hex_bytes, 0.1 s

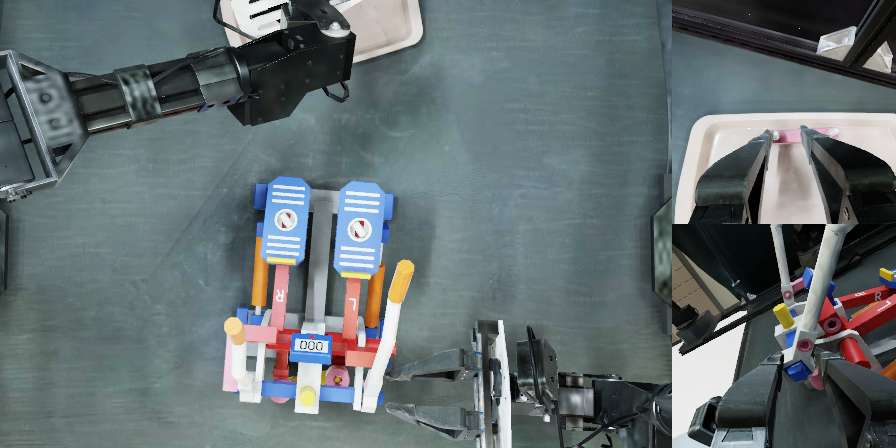R 73 756 -144, -100 -1 7, 6 45 89, 22. L -38 829 322, -19 70 68, 95 -4 31, 21. Camera 871, 2 100 3, 100 -2 0

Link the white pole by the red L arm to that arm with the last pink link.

7FD7FC7D8800800800A3E7FE7FF7FD8087F8807A38
